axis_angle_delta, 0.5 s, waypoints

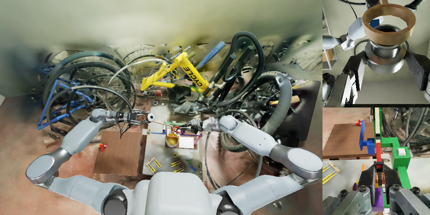R 413 -63 247, 5 89 -46, 100 -4 3, 12. L 417 126 392, 1 -100 2, 100 1 5, 50. Camera 79 34 1187, 46 3 -89, 5 -100 -1

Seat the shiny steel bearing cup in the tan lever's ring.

right position: -0.1 0.2 0.1; rotation: 0.00 0.25 -0.97 2.1; gripper: 0.0
left gripper: 0.8
